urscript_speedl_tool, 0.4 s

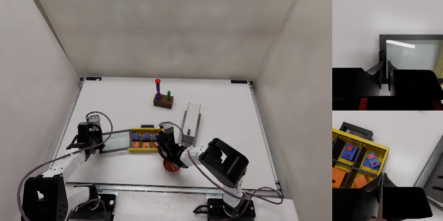R -18 931 446, -26 50 82, 95 0 31, 0. L -351 912 421, -10 75 65, 99 -1 16, 10. Camera 968, -1 83 56, 100 1 0

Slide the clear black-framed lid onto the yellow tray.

speedl(in_tool([0.000, 0.000, 0.000, 0.00, 0.00, 0.00]), a=5) # right
rq_move(255) # right
speedl(in_tool([0.015, 0.001, 0.013, -0.09, 0.00, 0.10]), a=5) # left
rq_move(255) # left
